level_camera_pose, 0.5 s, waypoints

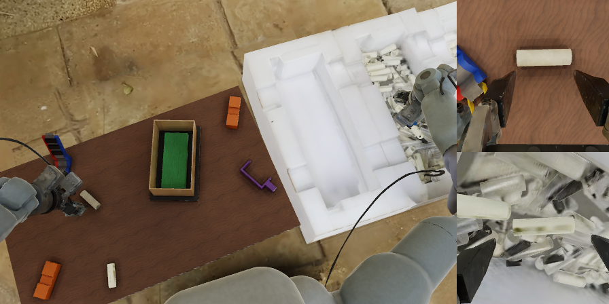R 573 1292 545, 18 96 20, -73 0 68, 90. L -415 1219 246, 17 97 19, 75 0 -66, 56. Camera 1447, 0 95 30, 100 0 0
R643823386518596520427500568090 L396805311517597519575500434056

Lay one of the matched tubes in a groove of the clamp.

R643823386518596519427500568090 L399816314517597519576499435084
